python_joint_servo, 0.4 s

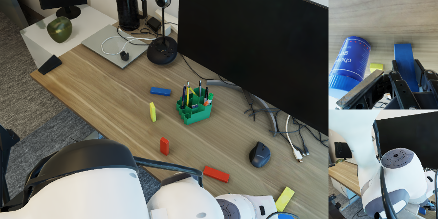R joints -47 44 18 -125 -4 199 -33, 588 -287 56, 55 -11 -83, 3 99 -12, 29. Camera 204 -279 887, 46 43 -78, 69 -73 0
arm.servo_j([-0.813, 0.761, 0.306, -2.187, -0.067, 3.477, -0.579])
arm.gripper.move(0.029)

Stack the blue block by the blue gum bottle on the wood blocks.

arm.servo_j([-0.822, 0.731, 0.314, -2.206, -0.068, 3.454, -0.574])
arm.gripper.move(0.012)
